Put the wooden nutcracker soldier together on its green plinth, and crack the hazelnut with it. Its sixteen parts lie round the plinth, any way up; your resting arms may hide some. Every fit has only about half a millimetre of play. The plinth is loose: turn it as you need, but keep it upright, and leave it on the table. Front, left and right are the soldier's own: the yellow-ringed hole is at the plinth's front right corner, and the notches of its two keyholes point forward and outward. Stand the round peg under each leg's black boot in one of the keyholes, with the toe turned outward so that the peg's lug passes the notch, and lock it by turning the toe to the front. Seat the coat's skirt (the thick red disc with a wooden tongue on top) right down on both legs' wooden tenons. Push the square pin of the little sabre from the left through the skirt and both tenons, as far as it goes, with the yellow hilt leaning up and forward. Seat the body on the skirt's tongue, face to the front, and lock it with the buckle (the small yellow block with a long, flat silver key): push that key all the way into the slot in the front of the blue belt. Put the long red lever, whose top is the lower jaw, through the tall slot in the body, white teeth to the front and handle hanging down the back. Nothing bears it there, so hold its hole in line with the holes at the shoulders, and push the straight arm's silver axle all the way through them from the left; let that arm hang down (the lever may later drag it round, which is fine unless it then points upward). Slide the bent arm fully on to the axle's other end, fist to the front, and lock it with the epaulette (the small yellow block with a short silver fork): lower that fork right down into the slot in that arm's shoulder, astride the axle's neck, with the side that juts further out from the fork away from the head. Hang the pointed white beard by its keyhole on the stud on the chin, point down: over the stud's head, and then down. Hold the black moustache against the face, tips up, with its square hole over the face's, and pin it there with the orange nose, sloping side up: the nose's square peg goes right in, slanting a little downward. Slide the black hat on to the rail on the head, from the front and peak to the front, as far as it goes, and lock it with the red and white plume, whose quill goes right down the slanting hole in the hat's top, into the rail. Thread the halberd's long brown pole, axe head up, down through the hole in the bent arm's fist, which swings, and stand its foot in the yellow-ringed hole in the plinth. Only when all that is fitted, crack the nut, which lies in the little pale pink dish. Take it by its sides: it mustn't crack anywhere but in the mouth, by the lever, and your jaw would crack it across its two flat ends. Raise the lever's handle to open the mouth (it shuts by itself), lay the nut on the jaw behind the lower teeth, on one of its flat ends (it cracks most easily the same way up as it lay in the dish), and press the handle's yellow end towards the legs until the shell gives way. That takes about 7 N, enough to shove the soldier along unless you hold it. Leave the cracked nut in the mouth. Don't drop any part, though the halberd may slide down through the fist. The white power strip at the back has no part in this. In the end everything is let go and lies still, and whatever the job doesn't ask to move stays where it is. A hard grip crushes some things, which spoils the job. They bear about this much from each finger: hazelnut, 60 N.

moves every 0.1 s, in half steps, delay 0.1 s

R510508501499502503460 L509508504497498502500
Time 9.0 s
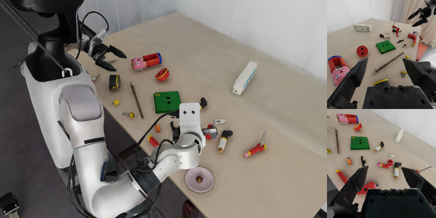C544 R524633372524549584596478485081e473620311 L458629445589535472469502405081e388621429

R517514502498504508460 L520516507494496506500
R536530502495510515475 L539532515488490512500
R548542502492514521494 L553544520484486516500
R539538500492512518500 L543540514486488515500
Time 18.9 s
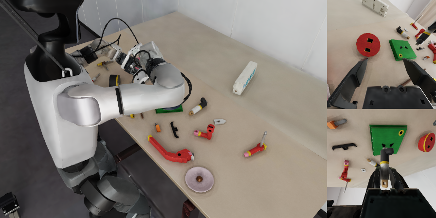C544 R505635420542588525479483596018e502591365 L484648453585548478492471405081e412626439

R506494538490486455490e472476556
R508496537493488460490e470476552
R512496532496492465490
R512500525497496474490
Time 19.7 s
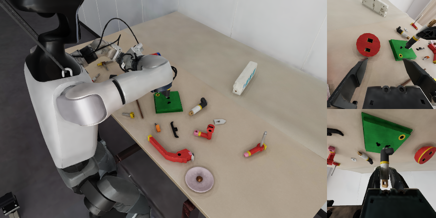C544 R503639429564573525461503592018e495589378 L484648453585548478492471405081e412626439

R511496515503502489490
R511500510503502494490
R512496509504504495490
R511494507
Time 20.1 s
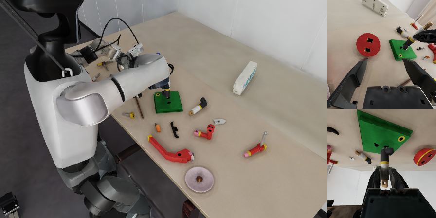C544 R502641429566571525460505592018e493589380 L484648453585548478492471405081e412626439

R509490508
R511486507
R509486508
R509486508
R509486508
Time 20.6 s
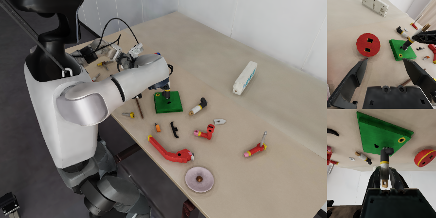C544 R503641429567571524461505592018e493589380 L484648453585548478492471405081e412626439

R507486508
R504488507
R503492505
R502496503
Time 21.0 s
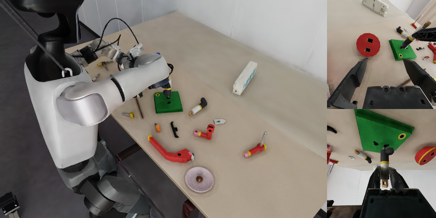C544 R504640430567570524462504592018e493589381 L484648453585548478492471405081e412626439

hold
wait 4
R500502500
R500506500501500502490
R500510500
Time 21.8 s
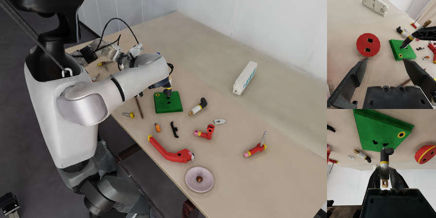C544 R504640431567569525462504592018e493589381 L484648453585548478492471405081e412626439

R498512501502502503490
R499512498
R499510498
R499508498e496494505
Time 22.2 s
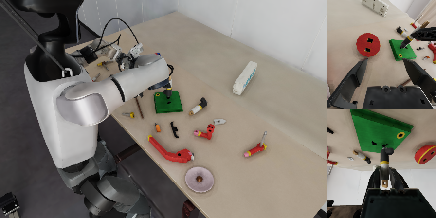C544 R504641431567570525463502593018e493590381 L484648453585548478492471405081e412626439

R498506497e496494505
R498508492
R496510493
R497508495
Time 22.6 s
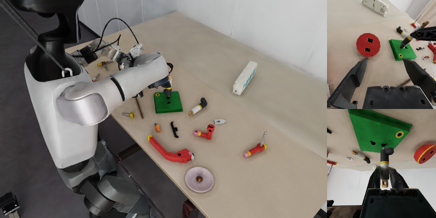C544 R504641431567569526462501593018e492589381 L484648453585548478492471405081e412626439

R497508495
R498506497
R499504498
hold
